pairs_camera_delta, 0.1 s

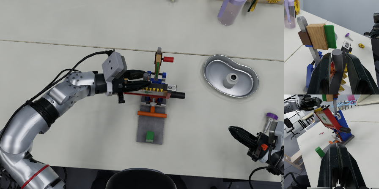R 232 90 791, -82 -54 19, 50 -52 69, 0. L 10 -39 770, 96 -11 27, 24 82 -51, 21. Camera 925, 0 -29 -96

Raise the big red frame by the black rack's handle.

R: position x=+14 y=+7 z=-2 rotation rx=-0.7 ry=+6.3 rz=-1.9 | L: position x=-3 y=+0 z=-1 grip=+7
